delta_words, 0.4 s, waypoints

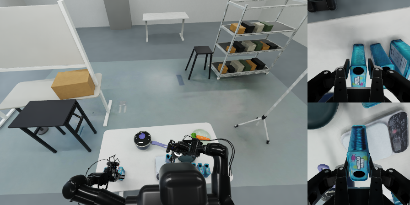R 109 1152 442, -26 96 10, -35 0 -94, 37. L -324 1202 309, 2 98 20, -100 0 7, 41. Camera 1296, -2 73 69, 100 3 0

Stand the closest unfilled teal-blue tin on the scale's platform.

R right 97 down 4 away 25 cw 26 close 37 L right 4 down 9 away 37 tipaway 4 cw 1 close 1
